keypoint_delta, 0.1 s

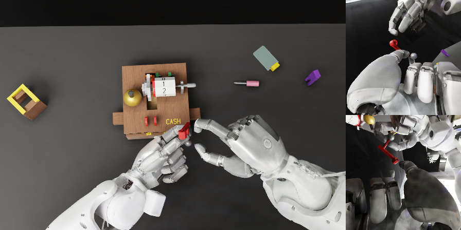R 51 761 132, -85 47 26, 6 56 -83, 24, tips -48 -75 195, -44 -106 193, -23 -75 100, -5 -78 94, 15 -85 83. L 32 827 153, 76 -53 36, 33 81 49, 4, tips -36 90 189, -36 101 189, -17 77 102, 2 78 96, 21 80 84. Camera 1026, 0 97 23, 100 0 0

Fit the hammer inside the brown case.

R503499500500498504501502496i500500500 L500500500498497498501504502i500500500m500500500l500500500
